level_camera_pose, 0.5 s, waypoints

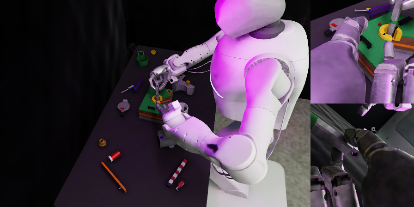R 8 842 902, -7 27 -96, 100 -1 -7, 12, tips -45 -83 197, -43 -102 196, -28 -77 98, -6 -78 91, 12 -85 82. L 28 837 788, -46 -6 89, 64 67 37, 38, tips -50 73 197, -48 120 197, -26 79 99, -6 81 93, 13 87 83. Camera 994, 0 72 69, 100 0 0
R502710476493527404600499493012t500500500i500500500m500500500r500500500l500500500 L507709447454494589564567537038t500500500i500500500m500500500r500500500l500500500

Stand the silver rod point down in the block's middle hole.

R502712476493527404600500493000 L507709447454495589564567537040i500499500
